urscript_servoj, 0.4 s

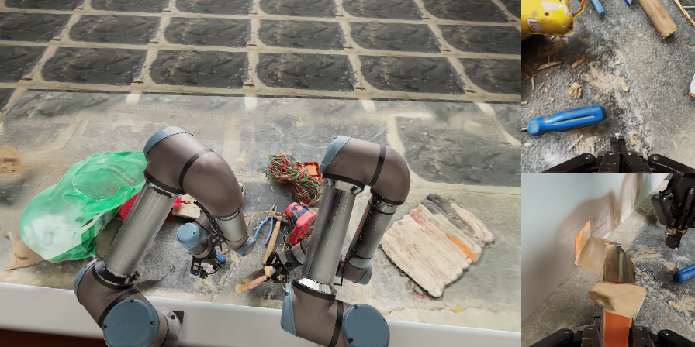R joints 73 -27 142 -167 -53 38, 243 -52 91, -29 71 -64, 93 37 0, 27. L joints 51 -39 123 -1 100 11, 289 155 86, -2 -20 -98, -77 -63 15, 2. Camera -93 -15 1308, 57 -1 -82, 1 -100 2
servoj([1.2665, -0.4794, 2.4799, -2.9166, -0.9309, 0.6708]) # right
rq_move(177) # right
servoj([0.8893, -0.6751, 2.1494, -0.0252, 1.7462, 0.1863]) # left
rq_move(249) # left

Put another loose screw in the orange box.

rq_move(255) # right
servoj([0.7634, -0.8685, 2.1630, -0.0220, 2.0195, 0.3423]) # left
rq_move(254) # left
